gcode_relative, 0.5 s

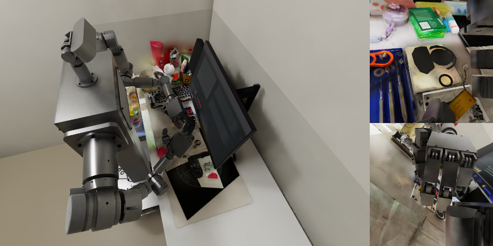R 291 -3 144, 1 93 -37, -99 -4 -12, 110, tips -62 -34 151, -95 -159 147, -70 -178 144, -6 -90 64. L 358 108 32, 41 10 -91, 39 -92 7, 33, tips -57 88 123, -61 128 121, -38 151 126, -11 105 32. Camera 181 -537 973, 16 55 -82, 96 -28 0

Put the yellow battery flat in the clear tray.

T1 G91 G1 X0.0 Y0.0 Z0.0 A0.0 B0.0 C0.0 S112.1
T2 G91 G1 X-4.2 Y-1.1 Z-2.8 A0.1 B0.1 C-2.2 S32.6
